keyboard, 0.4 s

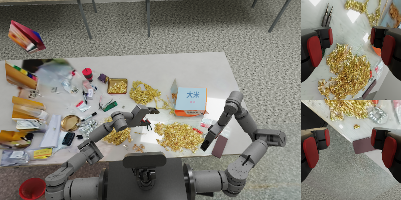R 407 1231 471, 2 100 -1, 72 -1 69, 106. L 11 1317 716, 50 78 39, 62 -63 46, 106. Camera 1380, 0 83 56, 100 0 0

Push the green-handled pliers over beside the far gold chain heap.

L> a2 f2 s1
